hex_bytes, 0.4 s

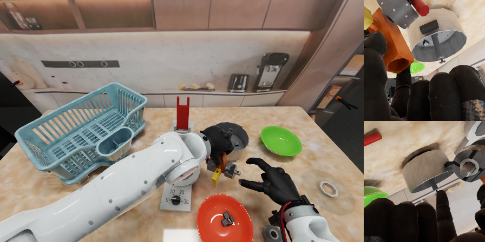R 214 490 226, -75 48 46, -52 0 -85, 65, tips -27 -114 192, -21 -187 191, -10 -141 106, 3 -138 95, 18 -131 88. L 131 454 271, 38 90 -23, 52 0 85, 25, tips -4 135 181, -2 172 178, -14 141 92, 4 140 85, 17 139 82. Camera 615, 0 71 70, 100 0 0

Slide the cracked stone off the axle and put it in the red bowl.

7E581A8DF800800800458800800800800800800800800800800800800800800800800800800800800800F02800800800800800800800800800800800800800800800
